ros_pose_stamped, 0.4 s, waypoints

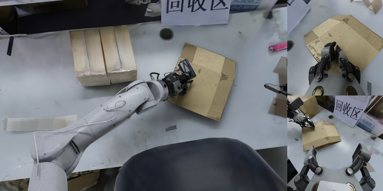R 396 -443 202, 69 58 -43, 64 -77 0, 120. L 434 -178 76, 29 -81 -51, -94 -34 0, 0. Camera 191 34 969, 22 -3 -97, -12 -99 0
right_pose: {position: {x: 0.3962, y: -0.4429, z: 0.2025}, orientation: {x: -0.795, y: -0.287, z: -0.502, w: 0.182}}
right_gripper: {position: 0.1202}
left_pose: {position: {x: 0.4337, y: -0.1775, z: 0.0759}, orientation: {x: 0.710, y: -0.500, z: 0.406, w: 0.286}}
left_gripper: {position: 0.0000}

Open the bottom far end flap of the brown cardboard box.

right_pose: {position: {x: 0.3966, y: -0.4427, z: 0.2031}, orientation: {x: -0.795, y: -0.287, z: -0.503, w: 0.182}}
right_gripper: {position: 0.1206}
left_pose: {position: {x: 0.4282, y: -0.1724, z: 0.0619}, orientation: {x: 0.709, y: -0.498, z: 0.409, w: 0.285}}
left_gripper: {position: 0.0001}
